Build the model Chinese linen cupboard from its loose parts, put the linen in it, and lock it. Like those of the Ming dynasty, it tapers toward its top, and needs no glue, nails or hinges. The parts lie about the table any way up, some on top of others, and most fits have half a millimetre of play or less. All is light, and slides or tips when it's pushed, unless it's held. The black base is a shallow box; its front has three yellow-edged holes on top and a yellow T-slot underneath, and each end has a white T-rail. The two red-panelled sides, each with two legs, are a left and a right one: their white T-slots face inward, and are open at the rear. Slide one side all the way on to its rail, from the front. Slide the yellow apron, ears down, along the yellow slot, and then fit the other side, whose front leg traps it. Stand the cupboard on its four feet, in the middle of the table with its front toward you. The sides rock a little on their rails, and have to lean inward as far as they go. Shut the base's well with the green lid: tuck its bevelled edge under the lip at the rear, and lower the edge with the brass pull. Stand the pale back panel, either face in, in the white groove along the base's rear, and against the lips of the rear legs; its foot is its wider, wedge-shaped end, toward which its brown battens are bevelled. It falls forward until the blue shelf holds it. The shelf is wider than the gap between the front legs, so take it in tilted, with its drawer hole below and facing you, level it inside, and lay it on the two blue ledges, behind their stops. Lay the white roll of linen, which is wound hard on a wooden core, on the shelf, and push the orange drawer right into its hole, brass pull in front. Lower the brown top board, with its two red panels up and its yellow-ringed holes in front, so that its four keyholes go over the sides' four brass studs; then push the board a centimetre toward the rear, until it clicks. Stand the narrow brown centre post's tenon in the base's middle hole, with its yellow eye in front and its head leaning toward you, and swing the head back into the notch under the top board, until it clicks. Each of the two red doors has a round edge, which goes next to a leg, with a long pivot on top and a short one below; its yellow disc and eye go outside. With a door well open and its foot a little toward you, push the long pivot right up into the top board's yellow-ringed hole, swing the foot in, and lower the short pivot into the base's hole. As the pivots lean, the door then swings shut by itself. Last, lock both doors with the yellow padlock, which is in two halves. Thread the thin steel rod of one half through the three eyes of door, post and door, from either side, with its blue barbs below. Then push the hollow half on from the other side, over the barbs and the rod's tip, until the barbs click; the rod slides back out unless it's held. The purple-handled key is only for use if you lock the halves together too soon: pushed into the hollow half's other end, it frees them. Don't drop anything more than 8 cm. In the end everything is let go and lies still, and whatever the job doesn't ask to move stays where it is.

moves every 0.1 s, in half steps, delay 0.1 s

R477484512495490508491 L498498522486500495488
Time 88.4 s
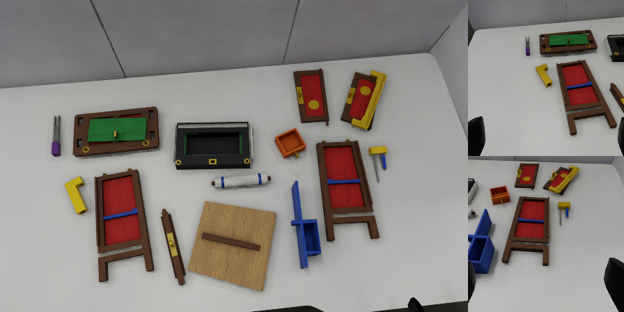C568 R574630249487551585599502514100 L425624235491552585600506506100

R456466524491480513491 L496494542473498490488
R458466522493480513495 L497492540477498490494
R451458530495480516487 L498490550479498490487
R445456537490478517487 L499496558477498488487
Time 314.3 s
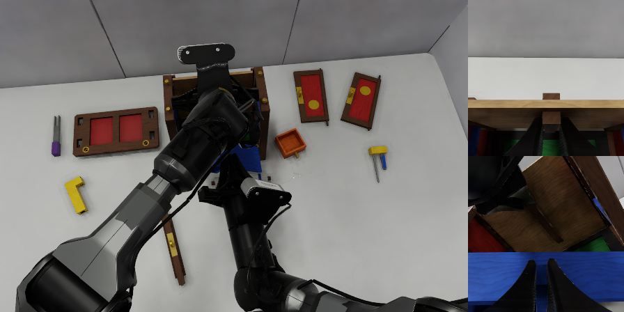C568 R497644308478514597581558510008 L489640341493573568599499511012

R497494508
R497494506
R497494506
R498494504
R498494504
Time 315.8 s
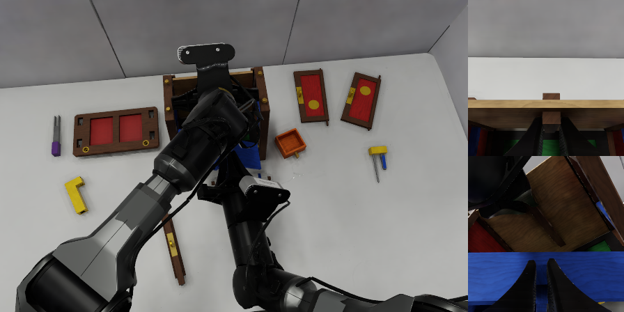C568 R496643309478512597581558511008 L489640341493573568599499511012

R496498526500498502494
R495502530
R493504536
R493504540
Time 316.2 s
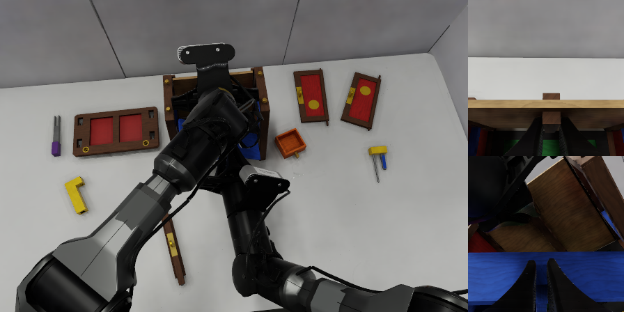C568 R496642314478511597580558512008 L489640341493573568599499511012

R493504540
R493504538
R493504532
R492504527
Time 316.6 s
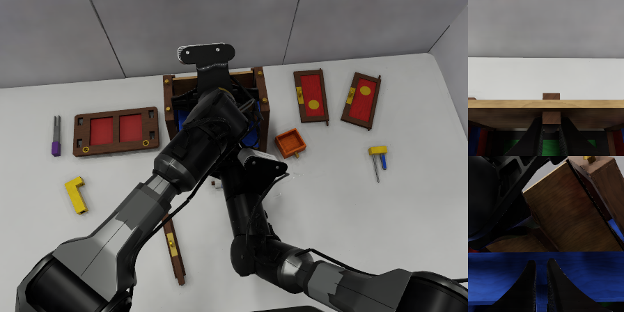C568 R495642320478511597580559511008 L489640341493573568599499511012

R493504515
R495504514
R495504514
R497504516
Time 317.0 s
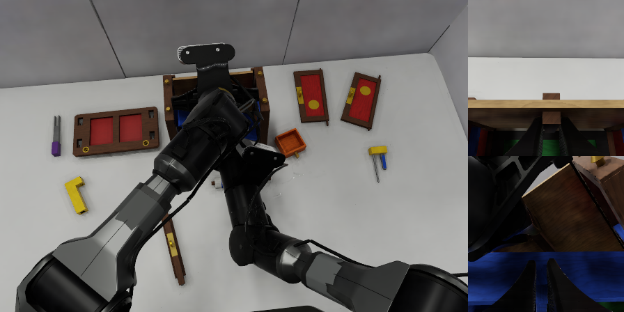C568 R495642324478511597580559511008 L489640341493573568599499511012

R496506518
R497506516
R495506510
R496504504
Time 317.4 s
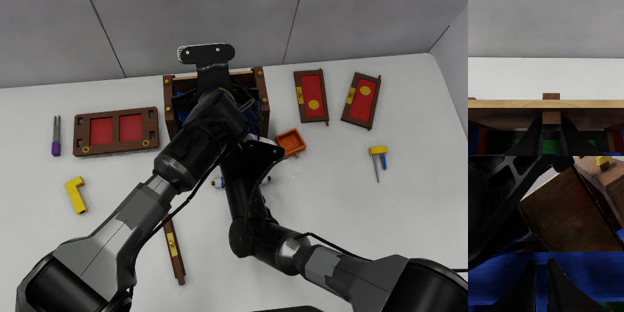C568 R495642326478511597580559511008 L489640341493573568599499511012

R496504502
R496504500
R496504500
R496504500
hold
